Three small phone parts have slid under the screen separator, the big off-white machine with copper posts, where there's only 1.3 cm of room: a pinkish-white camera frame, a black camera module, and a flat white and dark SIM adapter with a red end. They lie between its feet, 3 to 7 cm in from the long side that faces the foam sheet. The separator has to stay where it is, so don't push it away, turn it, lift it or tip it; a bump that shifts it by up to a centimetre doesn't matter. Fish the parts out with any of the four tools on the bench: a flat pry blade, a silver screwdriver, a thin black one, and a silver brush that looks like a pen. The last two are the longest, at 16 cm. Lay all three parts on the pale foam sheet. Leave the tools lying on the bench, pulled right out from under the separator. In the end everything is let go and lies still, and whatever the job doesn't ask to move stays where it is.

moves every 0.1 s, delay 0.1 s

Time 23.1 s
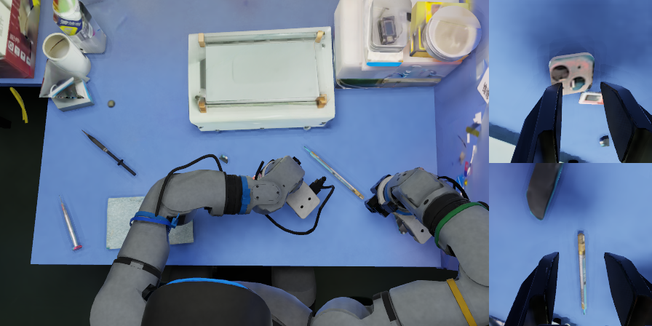C580 R558697267497600502427500432037e566617240 L510709277492599507429499429039e473652263

L506497504500503499511e506490501
L503498502500502500506
hold
L502498501
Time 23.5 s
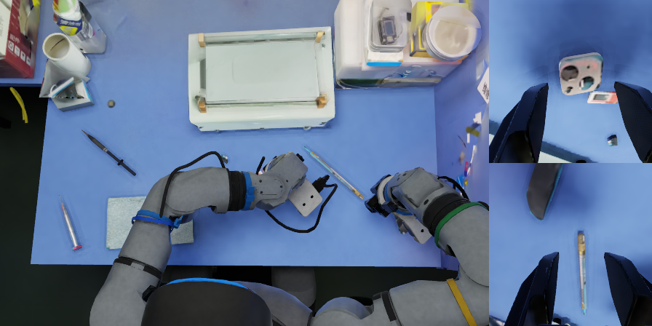C580 R558697267497600502427500432037e566617240 L511709278492599507428499431050e474650263

L502498502
L502498502
L501498501
hold
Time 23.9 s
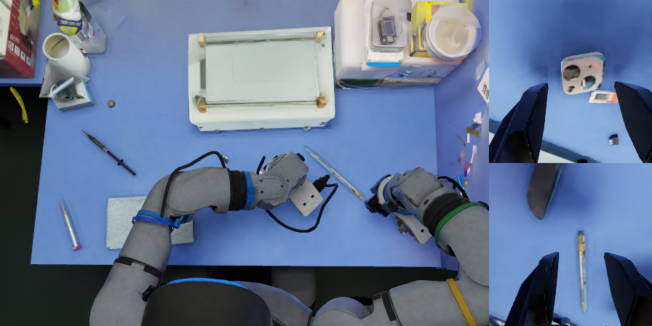C580 R558697267497600502427500432037e566617240 L511709278493599507428500431050e474650263

hold
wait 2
L499503500500499500500
L499506500500498500500
L499506500
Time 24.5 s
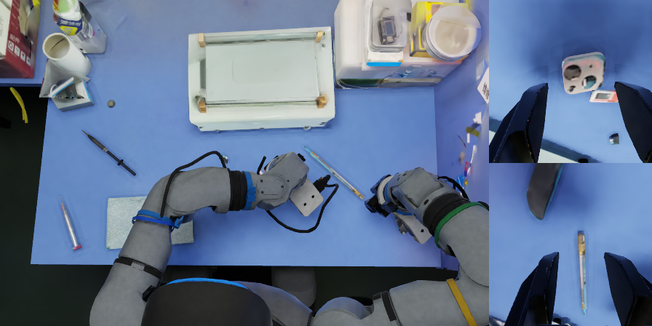C580 R558697267497600502427500432037e566617240 L511709278493599508428500431050e474650263

L499507499
L499509499500498500500
L499510499
L499510500
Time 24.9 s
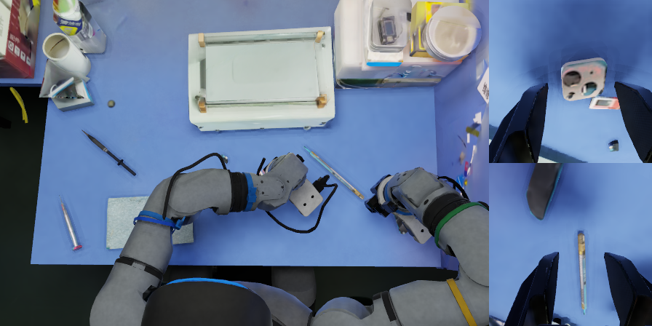C580 R558697267497600502427500432037e566617240 L511711278493599507429500429050e475651262

L499509500
L499510499
L500500500
hold
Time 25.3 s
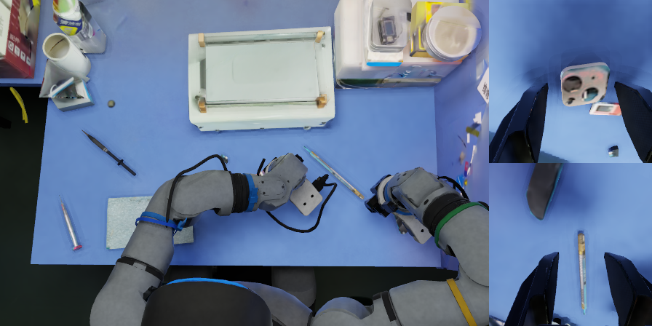C580 R558697267497600502427500432037e566617240 L511712278492599507430500428050e475652262

L500500499
hold
L499500500500499500460
L499500500500499500460
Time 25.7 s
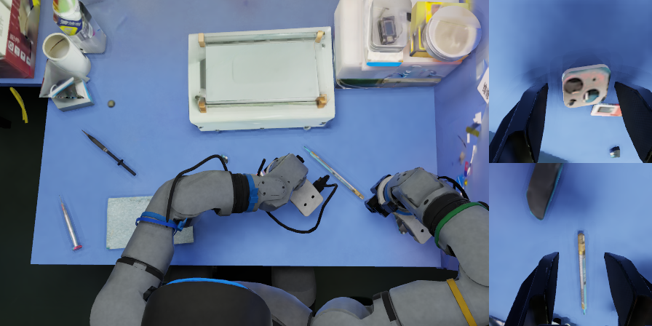C580 R558697267497600502427500432037e566617240 L512712278493599507430500429037e475652262

L499500500500499500463
L499500501500500500469
L500500500500500500469
L500500500500500500469
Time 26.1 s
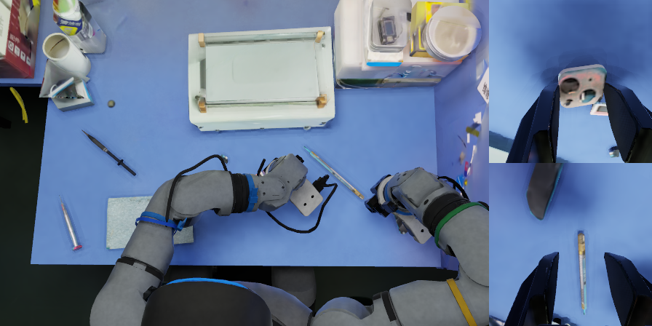C580 R558697267497600502427500432037e566617240 L511712278493599507430500429032e474651263

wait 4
L497485499
L494471498
L473473492
L454486484
L440495479
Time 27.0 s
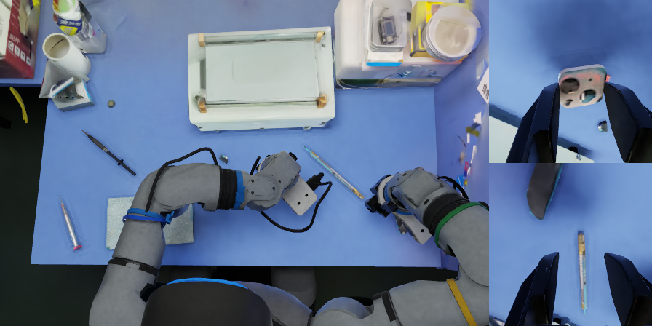C580 R558697267497600502427500432037e566617240 L502705277492599507431500427032e465648265

L440498476
L440499477
L440500478e445488490
L441500478e445485482
